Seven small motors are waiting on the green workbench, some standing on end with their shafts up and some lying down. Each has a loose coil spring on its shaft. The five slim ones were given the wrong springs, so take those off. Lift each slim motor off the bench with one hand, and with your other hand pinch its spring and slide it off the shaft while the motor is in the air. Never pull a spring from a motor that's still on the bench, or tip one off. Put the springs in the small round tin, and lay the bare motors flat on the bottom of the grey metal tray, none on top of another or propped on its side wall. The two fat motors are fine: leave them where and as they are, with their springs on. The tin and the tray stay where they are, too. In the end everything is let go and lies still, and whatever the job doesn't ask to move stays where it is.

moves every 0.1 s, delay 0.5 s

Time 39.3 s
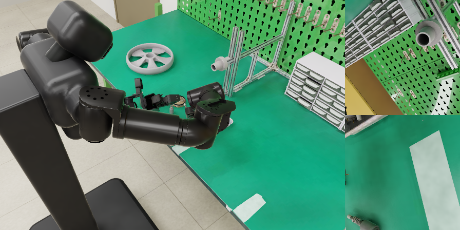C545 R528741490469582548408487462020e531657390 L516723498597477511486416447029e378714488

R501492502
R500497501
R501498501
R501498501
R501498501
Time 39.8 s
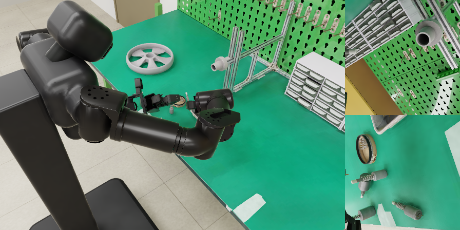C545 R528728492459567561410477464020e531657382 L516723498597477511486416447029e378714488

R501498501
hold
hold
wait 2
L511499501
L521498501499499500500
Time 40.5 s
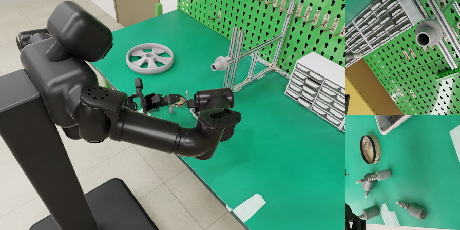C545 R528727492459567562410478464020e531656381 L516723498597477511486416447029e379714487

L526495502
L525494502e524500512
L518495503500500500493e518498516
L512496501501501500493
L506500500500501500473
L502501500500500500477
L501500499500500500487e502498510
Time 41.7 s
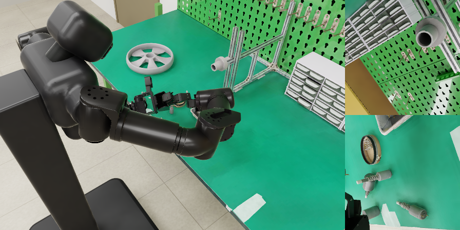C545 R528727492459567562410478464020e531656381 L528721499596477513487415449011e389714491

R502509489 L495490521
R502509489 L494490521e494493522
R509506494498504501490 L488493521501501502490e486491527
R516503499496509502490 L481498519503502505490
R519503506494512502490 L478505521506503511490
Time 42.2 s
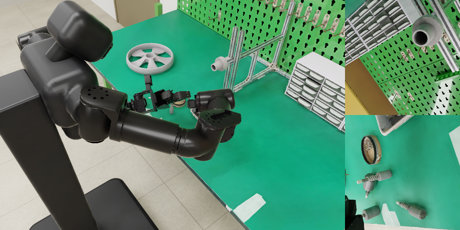C545 R529727491459567562410478463020e531656380 L528719502597477512487416448011e388713496

R517503510494513502490 L478511522509504515490
R515505513494514502490 L482513522510505516490
R514508512494514502490 L486515519509505516490
R512509513494514502490 L489515517509505516490
R510512512494514503490 L491515516509505516490
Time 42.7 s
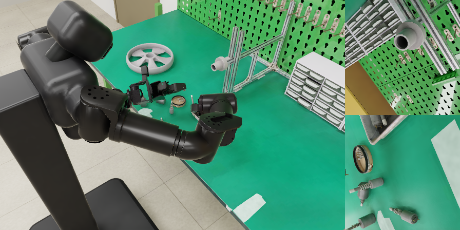C545 R534730488463569563407475473020e531657379 L522717511598483509491416446011e382709507

R508512512494514503490 L493515515509505516490
R507513511493514503490 L494514514510505516490
R506512510493514503490 L495514511510505516490
R505512510494514502490 L496513511509505516490
R504512508494514502490 L496512509509505516490
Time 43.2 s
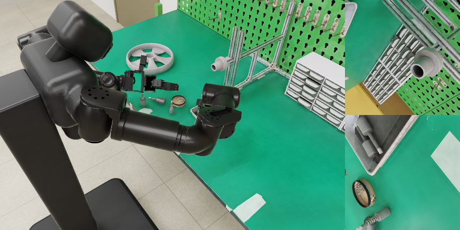C545 R542732494477574563405470501020e531658386 L514726520599512499508426433011e373699523

R502513507493514503490 L497510510509505516490
R502512507493514504490 L498509510509505516490
R501511507494514503490 L498509511510504515490e521492510
R501511505494514503490 L499508509510504515490e524494508
R500511505494514503490 L500507506509505515490
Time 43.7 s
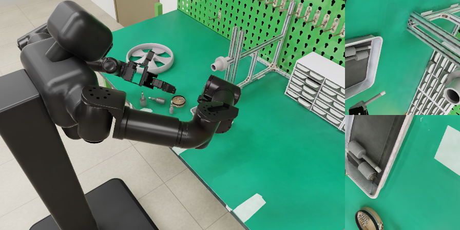C545 R547738498491581558410468530020e530661394 L511735524591541494521443421011e376690533

R501510504494515503490 L501505507509505515490
R500509504494515503490 L500505507509505516490
R500510503494514503490 L501505506509505516490
R498509503494513503490 L502504506509504515490
R497506502496508502490 L502501504505502508490
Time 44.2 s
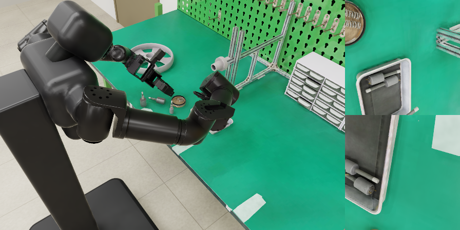C545 R550743501501587550424469557020e527664401 L508742527574567495526465410011e386685538

R498506503498505501490 L501501504505503509490
R500507502498505501490 L497506505508504515490
R498506501498503501490 L501504504507503512490
R497503500 L502503504505502507490
R498502500 L499503505503500504490
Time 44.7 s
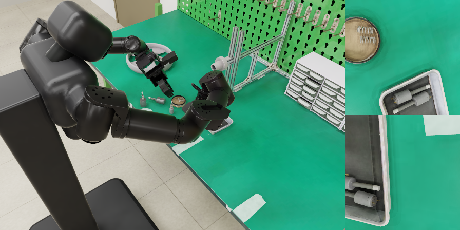C545 R551746502509592539442473577021e524668406 L508746529553585501525486404011e402682540

R498502500 L500500503
R498502500 L499500503
R498502500 L499500503
L499501502
L499501502
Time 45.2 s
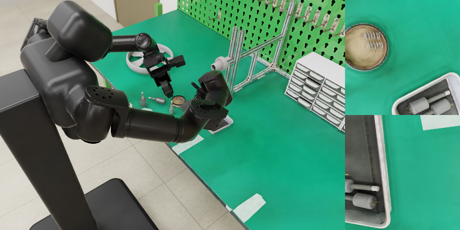C545 R551747503510593536446474580021e523669408 L507748530537593507520499402011e414679538

L499500503
L500500502
hold
hold
hold
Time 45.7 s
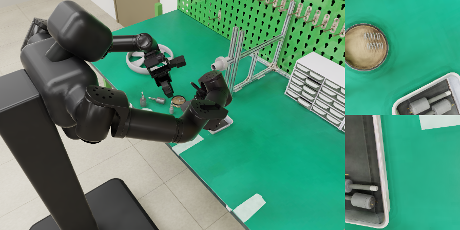C545 R551748503510593536446474580021e523669408 L507748530536593507521500402011e415678538

hold
R500506502 L514504503
R500511504 L528508506
R499515505 L535508506
R499510503 L523504503
R499514503 L518507503
R501521504 L521513504
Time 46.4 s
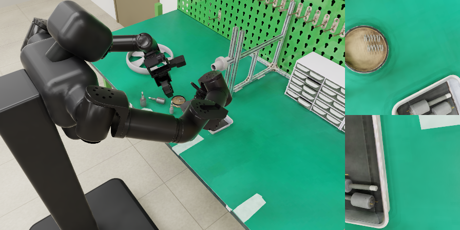C545 R551748503510593536446474580021e523670409 L508749531536593508521500402011e416678538

R500523503 L516513502
R500519502 L508510500
R500512501 L501508501
R500507500 L500505499
R500503500500501500514 L500503499499501500514
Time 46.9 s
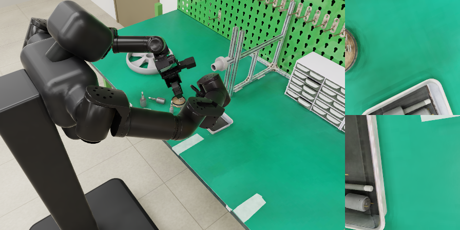C545 R551754505510593537446474580021e521671413 L520753534536593508521500402011e427675534

R500502500500501500508 L500502498499501500508
R499501500500500501506 L500501500500500500506
hold
R494487496 L498485498
R488475493 L496471497
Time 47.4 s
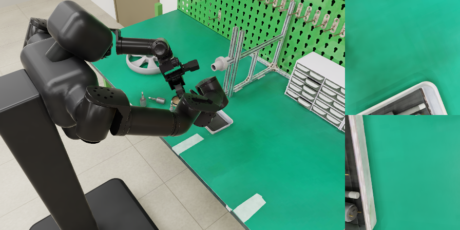C545 R551761506510593536447474581021e518672418 L523757535536593508521500402012e431675531

R480472490501495499500 L493461494497499495500
R474477487500491498500 L489458492495498492500
R471482488500490498511 L481465490494498491507
R473487490499489499511 L479471488493498491507
R478492492499491499508 L481481490494498493506
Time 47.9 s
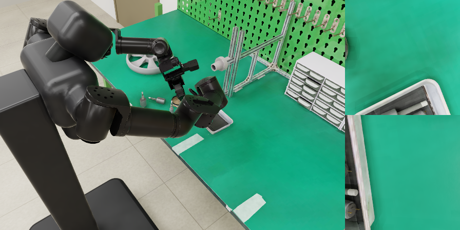C545 R549758506510593535447475581028e519672415 L522754534536593507521500402019e429675532

R479493492499491498509 L481486489494498493506
R474493490499489498508 L478486485493497491505
R472495490499487497509 L474489485492497490500
R473497491499487497505 L474493484492497490500
R475499491498487497500 L475497484491497490500e451513495
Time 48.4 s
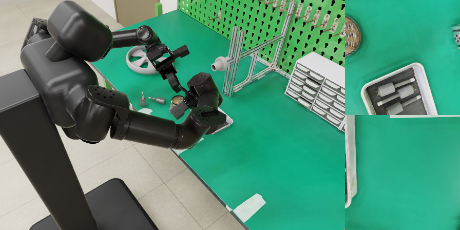C545 R536748501507593536435477572037e523673403 L515736529548588500524488404025e414677539

R477499492498486497500 L475500483491497490500e452511492
R479498493499486497500 L476503485491497490500
R481498494499487497500 L478504485492497491500
R482500495499487497500 L479506486492497491500
R483500496499487497500 L480507485491498490500
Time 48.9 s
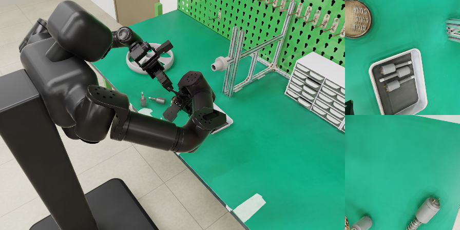C545 R523745497504593536420481557047e525672399 L506729522563578492525471408030e393681541

R483500496498487498500 L481510486491497491500
R484500497498487498500 L483511487491497491500
R487501498499486497500 L485511487491497491500
R487501498499486497500 L486512489491497491500
R488501497499487497500 L488512490491497491500
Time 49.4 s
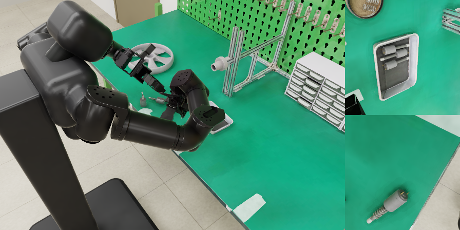C545 R513745494500594535408487538048e525671400 L497728515577562485522452415030e372683537

R488501498499487497500 L489513492491497491500
R490502497499487497500 L491513492491497491500
R490502498499487497500 L493513493491496491500
R491503498498487497500 L494512493491496491500
R492503499498486497500 L495512493491497491500
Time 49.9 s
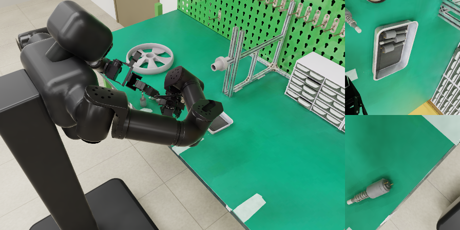C545 R506746493497595532402491515048e525668403 L491731510588543481515436425030e358684531

R493502499499486497500 L496511495491497491500
R494502498499488497500 L497511496492497491500
R497501498499493498500 L498508497495498494500
R497502499499495498500 L498507498494498494500
R497503499499495498500 L499505498493497491500
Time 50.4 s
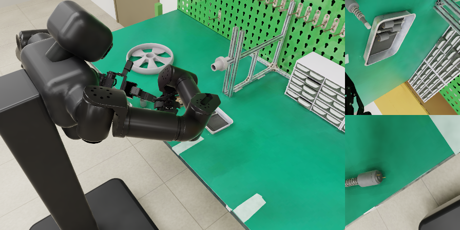C545 R501747492494595530400496492048e525666407 L488735507596523482506423436030e353689522

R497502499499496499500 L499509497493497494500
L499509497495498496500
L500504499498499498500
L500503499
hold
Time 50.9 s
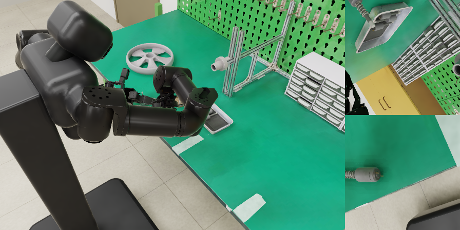C545 R498748492493596528403500477048e525664410 L487738506599506484496416446030e353695515

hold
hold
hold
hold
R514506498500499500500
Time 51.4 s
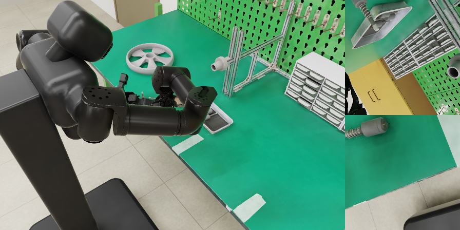C545 R498748492493596527403500475048e525664411 L487741506599500486493413451030e354699510

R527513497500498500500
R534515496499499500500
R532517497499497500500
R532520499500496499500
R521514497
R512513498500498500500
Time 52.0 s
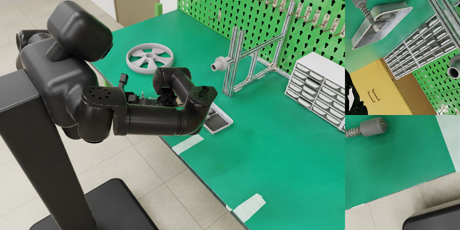C545 R502751492492596527404500472048e525663410 L487741505599500486493413451030e354699510

R508515503500496501500
R506517501499496500496
R501513502500496500500
R498509502500498500486
R498507500500500500487
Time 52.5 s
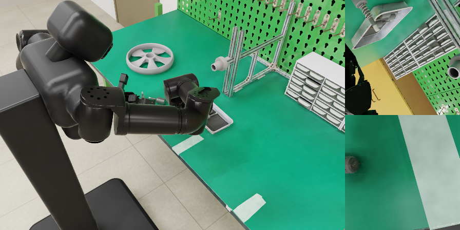C545 R513758491491596526405500467048e526662409 L487741505599500486493413451030e354699510

R498504500500500500460
R499503500500500500465
R499502500500500500478
R499502500500500500481
R498498500501501502481 L506500499
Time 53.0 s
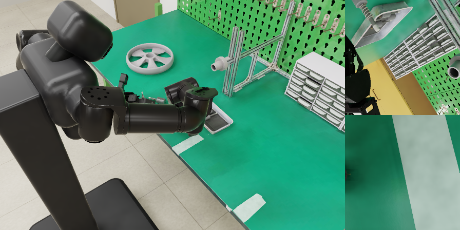C545 R516763492490596526407500462038e525663411 L487741505599500486493413451030e354699510

R498493500502502503481 L512500498
R497487500506505508490 L515499499
R496483503510508512490 L514499499
R495482501510509514490 L513499499
R492482501510509514490 L512499499
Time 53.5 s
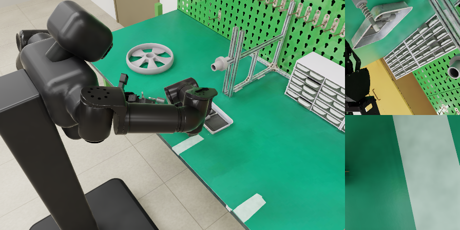C545 R515764492490596526407500462020e525663411 L488741505599500486493413451030e355699510

R491483502511510514490 L511499500
R493486502511509513490 L510499500
R496492500506506508490 L507500500
R496493500506506509490 L506500500
R495490502508506510490 L505500500
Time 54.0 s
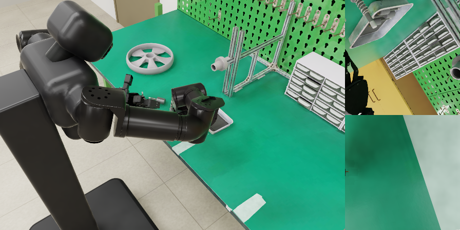C545 R512756493475588541405486473020e527664400 L494741504599500486493413451030e359702509

R498494499506506508490 L504499501
R498494499507506509490 L504500501
R497491501509507511490 L504500501
R499495499506506509490 L504500500
R498495499505505508490 L503500500
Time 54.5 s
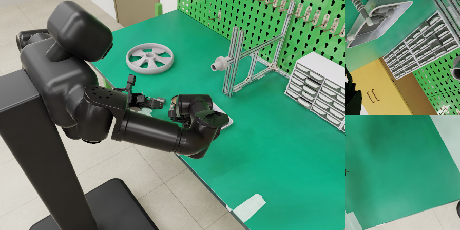C545 R510751495467576556405474481020e528668390 L497741503599500486493413451030e362703509

R499493501506505508490 L502500500
R500496499504503505490
hold
R501498500
R502498501
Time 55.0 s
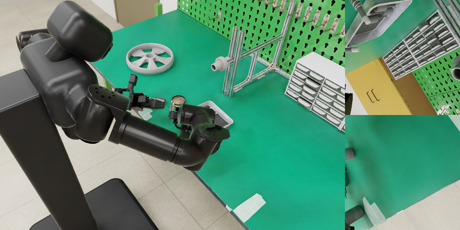C545 R508748495463564568409461486020e526671382 L499741503599500486493413451030e363704509

R501498501
hold
hold
hold
L511502498
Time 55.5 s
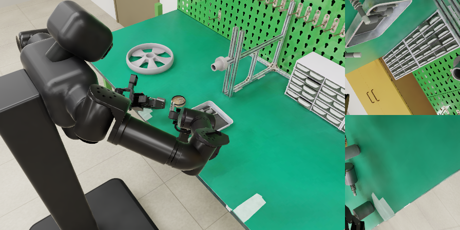C545 R508747495461559571411457487020e525673379 L499741503599500486493413451030e364704509

L522504496
L526501495
L526499497
L519499498500500499492
L512498499500500499492
L505499499500500499472
L502499500500500499476
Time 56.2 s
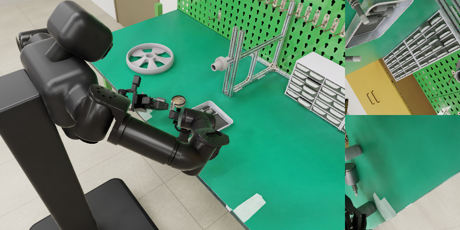C545 R508746495461558572411457487021e525673379 L505742502599501486494413451030e368706508

L501500500500500500487
L501500500500500500489
R500502497 L501498503500500500489
R500503495 L501496505500500500489
R498506490 L501493510
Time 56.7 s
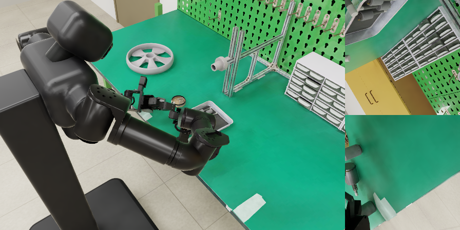C545 R508746495461558572411457487021e525673379 L511742501599500486493413451011e374708506

R497508487 L502492514
R497511484 L502491517
R497511484 L502491517
R510505489498503501490 L500486521502500501490
R522500494496505501490 L498481523503501503490
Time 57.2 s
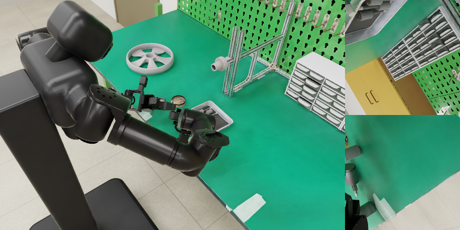C545 R508747494462558572411457487021e525673378 L512741502599500486493413451011e374708507

R531496500495508501490 L496479525507502507490
R534493504495509501490 L495483525509503510490
R534492505494509501490 L494487524510504510490
R533491507494509500490 L493491524510504510490
R530490509495509500490 L494495520510504511490
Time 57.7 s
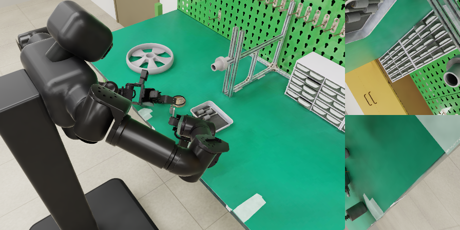C545 R509750488462559572411455490021e525673374 L512737510599502485494413450011e374705512

R527491509495509501490 L495497518510503511490
R525492508495508501490 L496499513510504510490
R524492509495508501490 L497501511510504511490
R523494509495509501490 L497502509510504511490
R521494509495509501490 L498501508510504510490
